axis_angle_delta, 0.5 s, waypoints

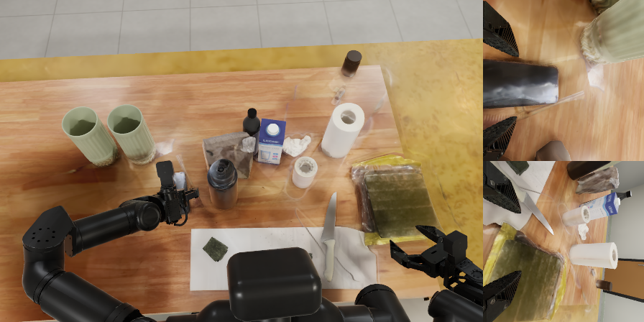R 263 -432 152, 74 35 -58, 40 -92 -4, 95. L 476 249 14, 50 6 -86, 13 -99 1, 95. Camera 8 52 1235, 43 -3 -90, -6 -100 0

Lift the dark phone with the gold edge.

left position: 0.0 0.2 -1.8; rotation: 0.27 0.94 0.19 0.3
